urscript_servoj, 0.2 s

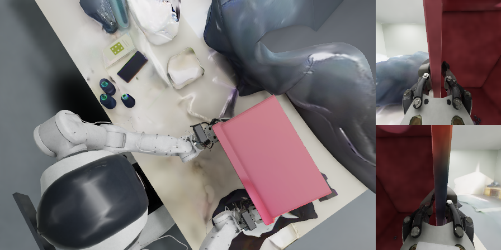R joints -75 -45 55 -87 -40 23 -56, 509 -330 338, 83 -2 56, -3 -100 1, 11. L joints 69 -96 -52 -66 78 34 48, 521 21 339, 82 -5 56, -5 -100 -1, 11. Camera 289 -59 1477, 7 14 -99, 86 -51 -1
servoj([-1.3091, -0.7900, 0.9529, -1.5113, -0.6956, 0.4005, -0.9728]) # right
rq_move(232) # right
servoj([1.1957, -1.6728, -0.9080, -1.1450, 1.3636, 0.5964, 0.8339]) # left
rq_move(232) # left

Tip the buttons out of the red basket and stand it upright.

servoj([-1.3194, -0.7998, 0.9609, -1.5123, -0.6935, 0.4057, -1.0030]) # right
rq_move(255) # right
servoj([1.2037, -1.6760, -0.9139, -1.1517, 1.3620, 0.6004, 0.8552]) # left
rq_move(255) # left
